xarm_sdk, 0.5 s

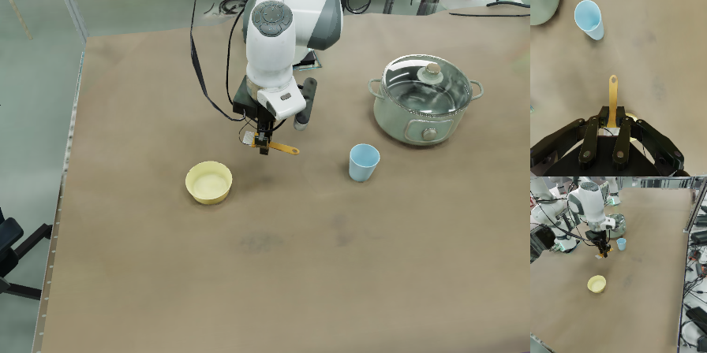R 501 -134 172, -7 -2 -100, 94 -34 -6, 14. Camera 1159 -229 989, -57 8 -82, 14 99 0
arm.set_servo_cartesian([500.7, -134.3, 172.1, -176.7, 2.2, 70.3])
arm.set_gripper_position(184)

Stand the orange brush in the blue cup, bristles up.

arm.set_servo_cartesian([493.9, -67.1, 196.1, -176.7, 21.7, 66.7])
arm.set_gripper_position(3)
